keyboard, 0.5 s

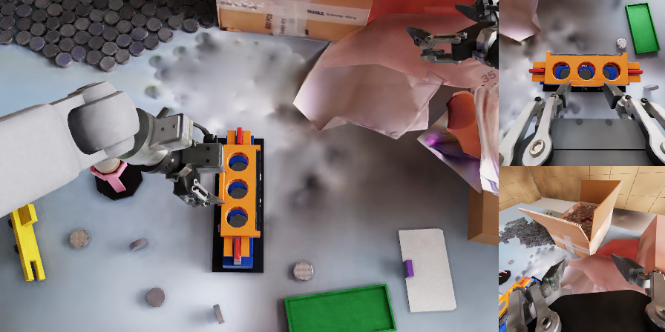R 284 693 496, -37 56 74, 89 -1 45, 88. L -50 890 287, 50 87 -1, -2 -1 -100, 56. Camera 1002, 0 94 34, 100 0 0

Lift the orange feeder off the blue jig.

L> d71 r13 w6 x41
